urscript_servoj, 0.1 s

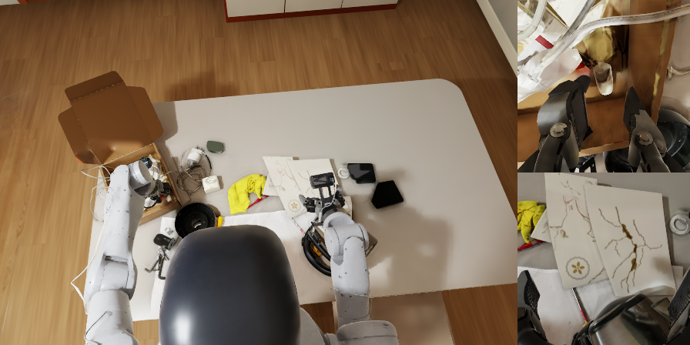R joints -90 -80 94 -126 -77 -3 64, 454 -249 200, 79 11 -60, 13 -99 -1, 121. L joints 38 -69 -66 -48 45 18 -76, 542 303 53, 14 -14 -98, 30 -94 17, 28. Camera 74 -46 1225, 41 -1 -91, -6 -100 -2
servoj([-1.5630, -1.3958, 1.6330, -2.1962, -1.3386, -0.0555, 1.1202]) # right
rq_move(0) # right
servoj([0.6606, -1.2108, -1.1482, -0.8391, 0.7820, 0.3197, -1.3290]) # left
rq_move(195) # left

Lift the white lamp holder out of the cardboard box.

servoj([0.6378, -1.2234, -1.0859, -0.7401, 0.7209, 0.2911, -1.2543]) # left
rq_move(198) # left
